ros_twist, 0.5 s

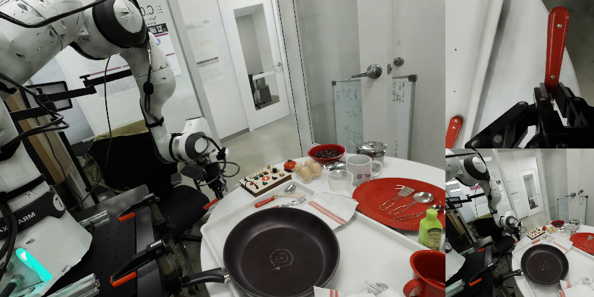R 430 304 60, -2 -2 -100, -29 96 -1, 15. Camera 259 -473 548, 28 90 -34, 89 -38 -27

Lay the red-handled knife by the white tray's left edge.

twist: {linear: {x: 0.001, y: 0.000, z: -0.035}, angular: {x: 0.00, y: 0.01, z: -0.01}}
gripper: {position: 0.000}
